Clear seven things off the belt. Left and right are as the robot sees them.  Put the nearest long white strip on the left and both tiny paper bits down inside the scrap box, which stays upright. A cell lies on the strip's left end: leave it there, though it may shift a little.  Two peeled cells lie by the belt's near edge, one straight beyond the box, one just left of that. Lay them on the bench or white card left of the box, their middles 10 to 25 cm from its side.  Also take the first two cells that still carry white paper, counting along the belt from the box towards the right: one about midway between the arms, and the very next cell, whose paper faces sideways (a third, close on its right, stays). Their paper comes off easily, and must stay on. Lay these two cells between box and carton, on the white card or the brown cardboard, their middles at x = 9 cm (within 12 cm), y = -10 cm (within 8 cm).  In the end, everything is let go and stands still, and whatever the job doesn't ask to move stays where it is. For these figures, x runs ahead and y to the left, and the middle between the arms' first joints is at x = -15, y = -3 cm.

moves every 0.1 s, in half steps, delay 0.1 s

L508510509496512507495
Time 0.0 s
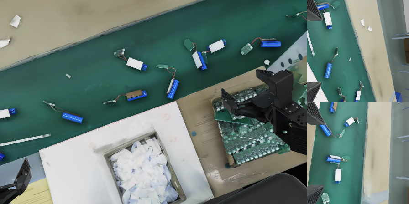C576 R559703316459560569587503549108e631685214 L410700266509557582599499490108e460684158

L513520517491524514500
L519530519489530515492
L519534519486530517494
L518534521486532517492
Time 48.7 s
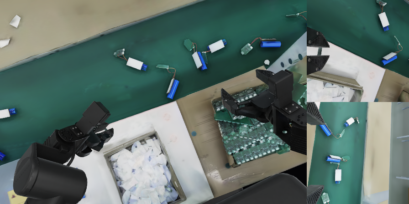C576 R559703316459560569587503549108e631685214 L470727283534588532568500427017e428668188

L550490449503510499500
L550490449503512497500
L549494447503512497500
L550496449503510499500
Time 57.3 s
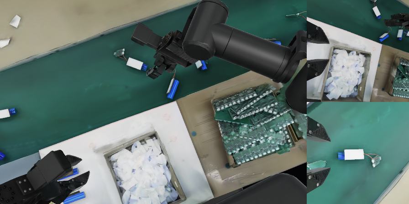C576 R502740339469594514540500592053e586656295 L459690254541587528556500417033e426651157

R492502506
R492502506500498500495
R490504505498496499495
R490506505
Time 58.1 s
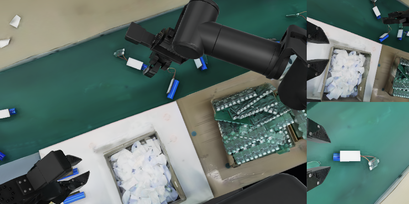C576 R499741340471595511536501593048e580652296 L459690254541587528556500417033e426651157

R503498505
hold
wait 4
R493522502500500500490
R489538503500500500490
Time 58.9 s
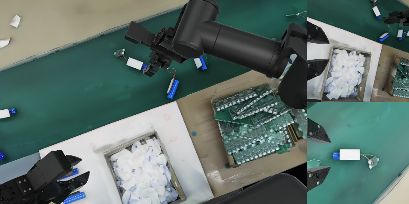C576 R499742341471595511537500593047e580652296 L459690254541587528556500417033e426651157

R489534496499500497492
R491530495
R490526499
R492526498
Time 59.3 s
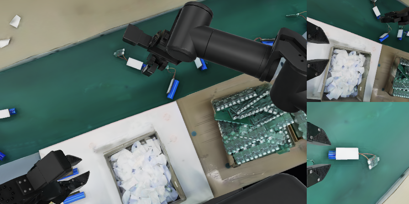C576 R497748342471595512537500593039e575653295 L459690254541587528556500417033e426651157

R492522498
R493518496
R495516496
R495516496
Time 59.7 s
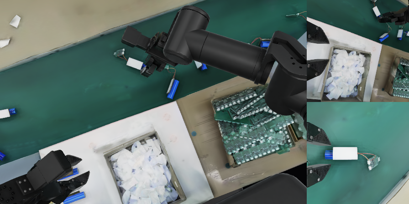C576 R496751343472595512537500593039e573654294 L459690254541587528556500417033e426651157

R495516496
R495510496
R497508495
R495508496
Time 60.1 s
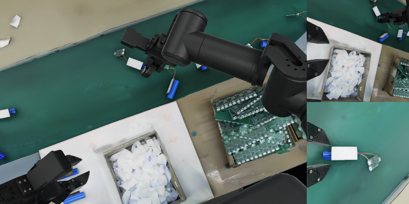C576 R496753343472595511537500593039e571654293 L459690254541587528556500417033e426651157

R497508497499498502471
R497506495499498502471
R501504496500500500479
R499502496501500498490
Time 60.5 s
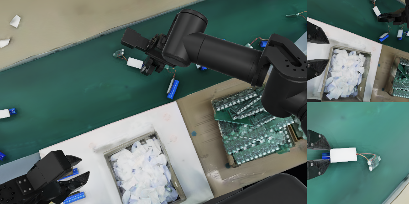C576 R495754343471595511537500593020e571655293 L459690254541587528556500417033e426651157

R499502496500500500490
R499502496500500500490
R501502498
R501502498
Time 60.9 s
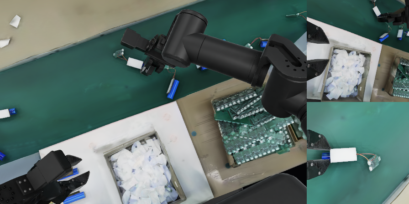C576 R495754343471595512537500593020e571655293 L459690254541587528556500417033e426651157

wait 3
R501482498
R501460498
R498446506499494502490
R497442510501488503490
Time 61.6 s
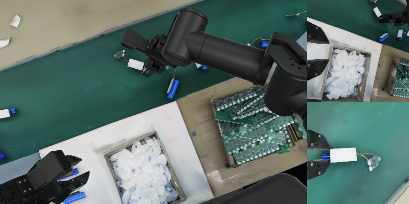C576 R496750341472595510536501593020e573654294 L459690254541587528556500417033e426651157

R504454508504476501490
R506462506504464501490
R515468507503460499490
R519470506503462499490
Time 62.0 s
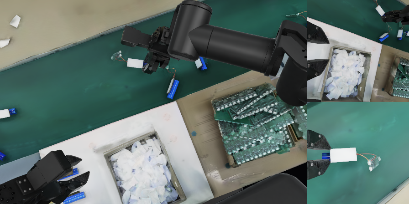C576 R497743340469595504517502599020e578648298 L459690254541587528556500417033e426651157

R522474503504462501490
R523478499504460501490
R528482499503460499490
R526484498503462499490
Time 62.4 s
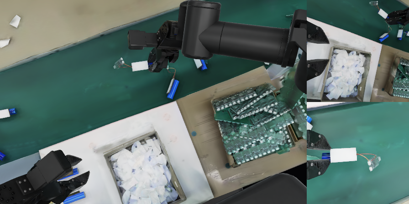C576 R501739338469595495488501599020e585642301 L459690254541587528556500417033e426651157

R528486499502462501490
R528490497502462501490
R530492499502462501490
R528492497502460501490
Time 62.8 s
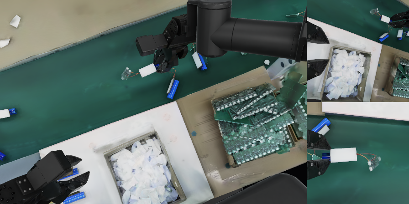C576 R506738336472595487460501592020e590639302 L459690254541587528556500417033e426651157

R530494499503462499490
R528494497503464499490
R527494494500462500490e511506499
R527496494500462500490e509508499
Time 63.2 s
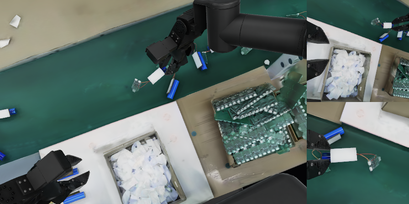C576 R512737334477595480435501576020e592638302 L459690254541587528556500417033e426651157

R526498492499464502490
R525498487500462500490
R525500487502462501490
R521498486502462501490
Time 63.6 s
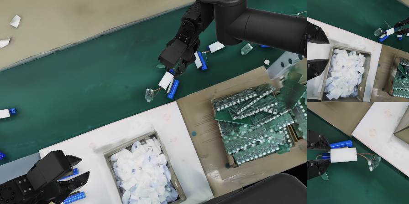C576 R517737331483595474416500555020e593639302 L459690254541587528556500417033e426651157

R522498484500462500490
R520498483500460500490
R519500481501460498490
R516500482501462498490
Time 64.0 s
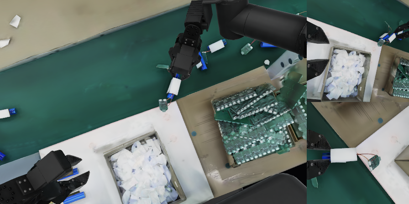C576 R522737327491595470404500529020e589640302 L459690254541587528556500417033e426651157

R515498480500462500490
R517498480500462500490
R515500480502462501490
R513500479502462501490
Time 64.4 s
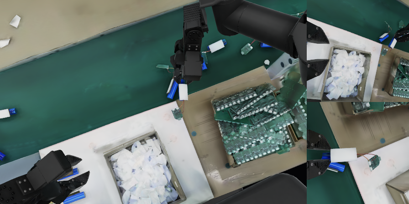C576 R525737322500595469400500500020e584641301 L459690254541587528556500417033e426651157

R513498479500460500490
R511498478500460500490
R509498478500462500490
R510498476500462500490
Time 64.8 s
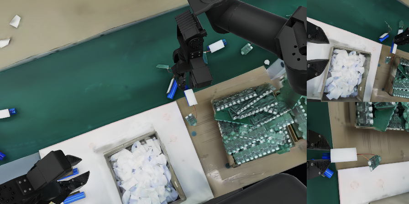C576 R529737317509595470404500472020e579642300 L459690254541587528556500417033e426651157

R513498466500476500490e528500505
R514496456502490501490e569496514
R519496443
R522496433
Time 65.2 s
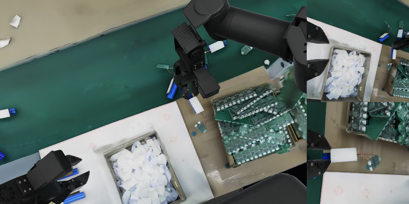C576 R531738310513595472409501459020e584642300 L459690254541587528556500417033e426651157

R524494434
R525494437
R525496437
R526496435
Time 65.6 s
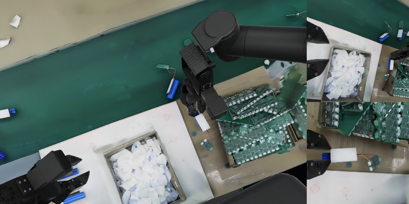C576 R536738296513595472409500459020e598641301 L459690254541587528556500417033e426651157

R526500433
R527504431
R526512433
R524516440
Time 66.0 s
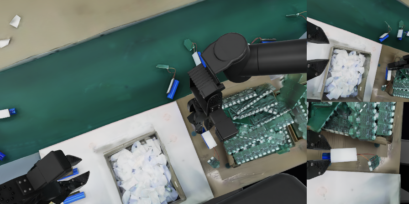C576 R541739282513595473409500458020e607641300 L459690254541587528556500417033e426651157

R515512461
R511518474e511520491
R508524482e507522492
R509524480
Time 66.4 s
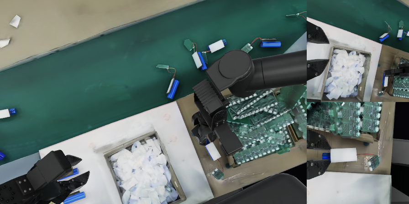C576 R544743275513595473409500458019e610644298 L459690254541587528556500417033e426651157

R503510490
R501510496
R500514500
R500516500
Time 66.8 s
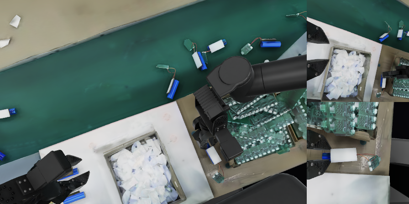C576 R544746273513595472409500458019e611646298 L459690254541587528556500417033e426651157

R500514500
R499508502
R499506502
R499508502
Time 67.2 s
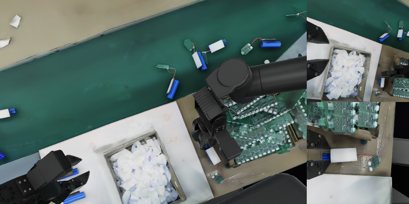C576 R544748273513595472409500458019e610648297 L459690254541587528556500417033e426651157

R500512500
R500508500
R500502500500498500514
R499500502500498500510
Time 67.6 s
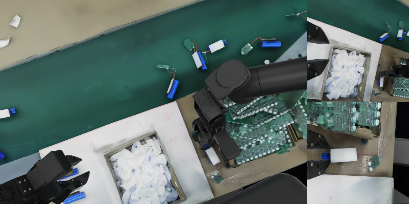C576 R544750272513595472409500458021e609648297 L459690254541587528556500417033e426651157

R499500502500498500507
hold
hold
hold
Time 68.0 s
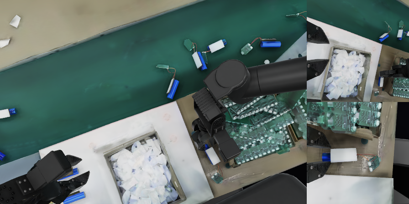C576 R544750272513595472410500457028e609648297 L459690254541587528556500417033e426651157

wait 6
R500480500
R500460500
R494444511502504501500
R490440518503508499500
R478454535508516496500
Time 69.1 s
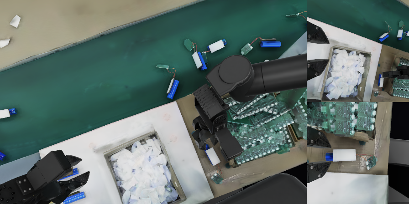C576 R544742273514595472409501459028e611645298 L459690254541587528556500417033e426651157

R467470550513524494500
R462484553513526494507
R459492554511526493507
R461498555511528493507
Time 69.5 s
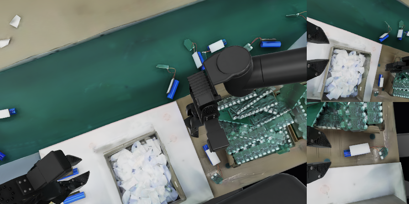C576 R538737283514596477404508475031e608642299 L459690254541587528556500417033e426651157

R459502556513528494500
R461504555511526491505
R461504555511526491500
R459504554511528493506e460516500
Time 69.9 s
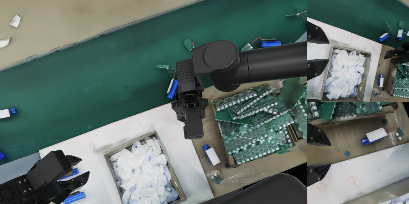C576 R530738294516597483401515495037e601643300 L459690254541587528556500417033e426651157

R460504552511528493500e459516497
R461506548511528493505
R467506544511524493500
R478504529506516496500
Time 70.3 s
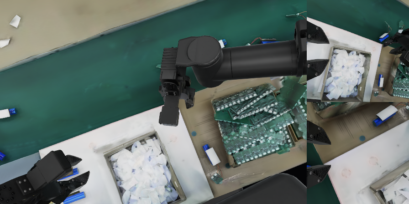C576 R522739306518598488403520517043e592645300 L459690254541587528556500417033e426651157

R482504524503512497500
R484504524504512495500
R483502520505512497500
R491502510503508499500
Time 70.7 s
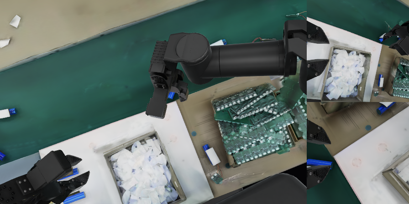C576 R518739311519598490406521526044e586646300 L459690254541587528556500417033e426651157

R493502508501506498500
R492502510501506498500
R491502510503506499500
R493502508503506499500
